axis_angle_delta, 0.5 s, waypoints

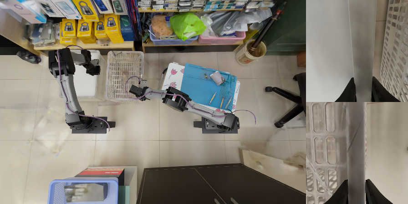R 256 103 233, 34 17 -93, -2 -98 -18, 17. L 411 475 234, -1 -1 -100, -1 -100 1, 15. Camera 0 -1 1296, 16 1 -99, 0 -100 -1

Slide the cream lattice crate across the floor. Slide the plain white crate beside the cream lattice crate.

right position: -0.8 -0.7 3.4; rotation: 0.49 -0.09 0.87 1.5; gripper: 0.0
left position: -2.8 2.6 2.0; rotation: 0.14 0.04 0.99 1.5; gripper: 0.0
